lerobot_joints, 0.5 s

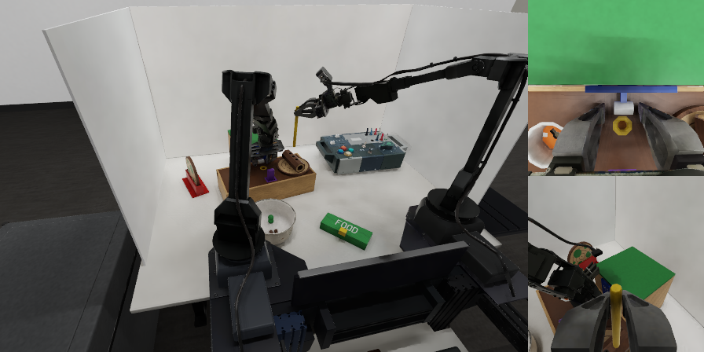R joints 25 3 22 -96 -30 81, 416 24 311, 45 79 -41, 87 -50 0, 11. L joints -25 20 22 27 29 -54, 437 151 103, 42 5 -91, 14 -99 1, 45. Camera -402 323 664, 79 -17 -59, -21 -98 0
{"right_j1.pos": 25.1, "right_j2.pos": 3.1, "right_j3.pos": 22.3, "right_j4.pos": -96.0, "right_j5.pos": -30.3, "right_j6.pos": 80.6, "right_grip.pos": 16, "left_j1.pos": -24.8, "left_j2.pos": 20.3, "left_j3.pos": 21.5, "left_j4.pos": 26.5, "left_j5.pos": 28.6, "left_j6.pos": -54.4, "left_grip.pos": 65}

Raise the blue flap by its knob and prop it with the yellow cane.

{"right_j1.pos": 25.1, "right_j2.pos": 3.1, "right_j3.pos": 22.3, "right_j4.pos": -96.0, "right_j5.pos": -30.3, "right_j6.pos": 80.6, "right_grip.pos": 0, "left_j1.pos": -24.7, "left_j2.pos": 20.1, "left_j3.pos": 21.6, "left_j4.pos": 26.5, "left_j5.pos": 28.7, "left_j6.pos": -54.4, "left_grip.pos": 40}
